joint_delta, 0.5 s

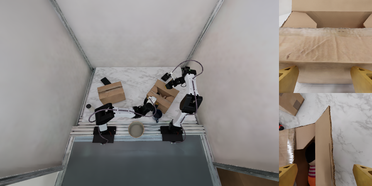R joints -11 104 100 -82 -41 -54, 362 -269 216, 19 64 -75, 72 -61 -34, 79. L joints -72 103 58 18 -32 -15, 229 -136 148, 73 -56 -39, -61 -80 1, 72. Camera -157 1 984, 49 -1 -87, -1 -100 1

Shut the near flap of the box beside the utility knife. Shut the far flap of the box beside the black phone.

R578464420611566575498 L500500500500500500499
